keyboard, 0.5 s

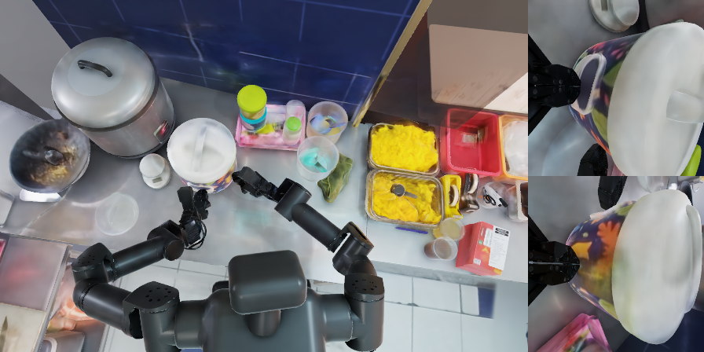R -106 1352 447, -62 63 47, 54 -10 84, 0. L -237 1355 377, 4 69 72, 99 -14 8, 0. Camera 1452, 1 95 31, 100 -1 0

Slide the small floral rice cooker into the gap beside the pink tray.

R> a7 r16 w14 i5 q1 L> a8 r15 w14
